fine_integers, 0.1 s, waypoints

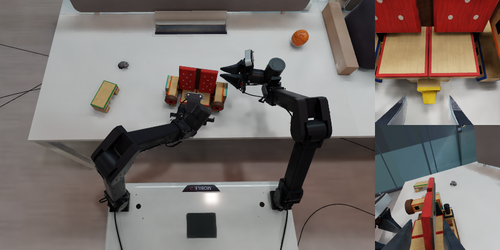R 463 -95 168, 17 99 0, 96 -16 -23, 37. L 354 21 49, 70 -12 -71, -16 -99 0, 49. Camera -42 57 907, 36 -1 -93, -1 -100 1
46336,-9528,16812,-14133,-9352,-11602,3730,35447,2127,4904,28349,-2320,11757,4947

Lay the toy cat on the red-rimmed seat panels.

46060,-10146,16926,-14117,-9350,-11368,3732,34147,2419,6621,28433,-2236,11712,5181
